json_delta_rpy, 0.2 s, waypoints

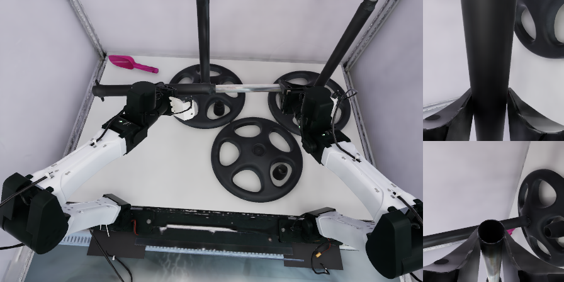R 393 -189 249, 96 4 -27, -27 -8 -96, 24. L 379 190 222, 87 -30 -39, -43 -7 -90, 37. Camera -107 9 825, 46 2 -89, 6 -100 0

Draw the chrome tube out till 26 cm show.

{"right": {"position": {"x": -2.7, "y": -11.7, "z": -6.2}, "rotation": {"roll": -1.1, "pitch": 0.5, "yaw": -2.5}, "grip": 0.00}, "left": {"position": {"x": 0.8, "y": 15.2, "z": -6.1}, "rotation": {"roll": 2.0, "pitch": 0.8, "yaw": 3.1}, "grip": 0.00}}
